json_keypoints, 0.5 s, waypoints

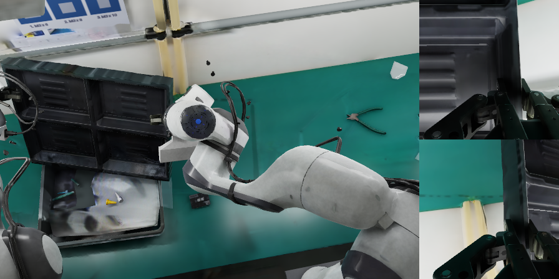R 519 50 334, 52 17 -84, -1 98 19, 18. L 680 479 354, 60 -20 -78, 34 94 2, 20. Camera 2 30 1260, 42 -8 -90, -18 -98 0
{"right": {"points": [456.6, 29.5, 434.9, 519.4, 31.3, 330.8, 518.8, 68.5, 338.0]}, "left": {"points": [608.0, 502.5, 447.3, 686.7, 497.8, 354.6, 673.2, 460.0, 353.7]}}

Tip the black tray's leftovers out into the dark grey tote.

{"right": {"points": [458.5, 36.5, 435.7, 518.9, 50.6, 332.4, 518.0, 70.3, 336.5]}, "left": {"points": [613.7, 507.4, 449.6, 687.3, 495.8, 355.0, 681.2, 476.6, 354.8]}}
